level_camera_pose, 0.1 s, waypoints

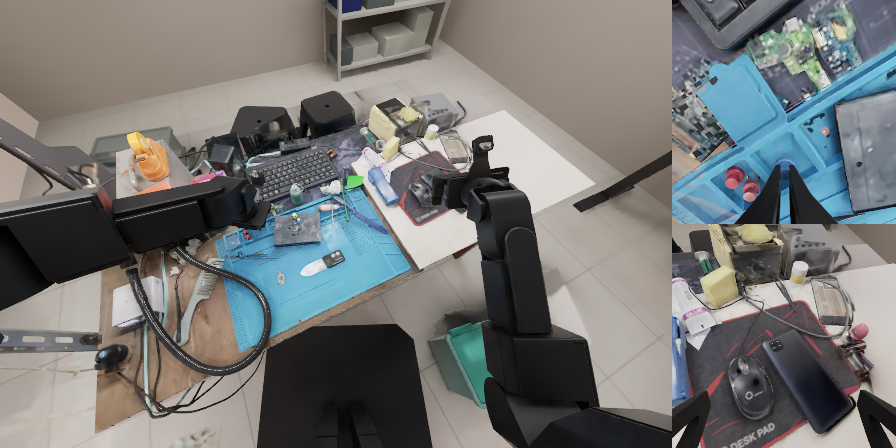R 283 407 347, 6 54 84, 99 -16 3, 99. L -210 536 292, 0 100 7, 99 1 -16, 5. Base. Camera 565, 0 87 48, 100 0 0
R571602337506554584599484503099 L448634323500600507599501484005 B500500500

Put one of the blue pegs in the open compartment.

L447634323500600507599501484002
